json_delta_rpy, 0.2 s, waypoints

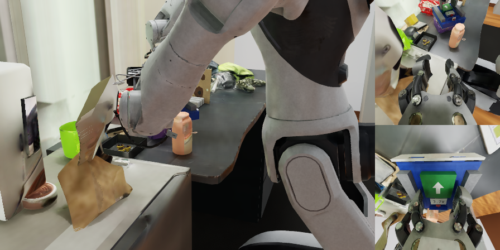R 456 -136 105, 0 1 -100, -65 -76 -1, 80. L 309 258 180, 43 -80 -42, -88 -47 -1, 34. Camera -169 1136 543, 36 -86 -35, -92 -39 -1

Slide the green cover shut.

{"right": {"position": {"x": 5.4, "y": -3.6, "z": 0.9}, "rotation": {"roll": 0.1, "pitch": 0.0, "yaw": -0.2}, "grip": 0.67}, "left": {"position": {"x": 0.1, "y": -0.1, "z": 0.2}}}
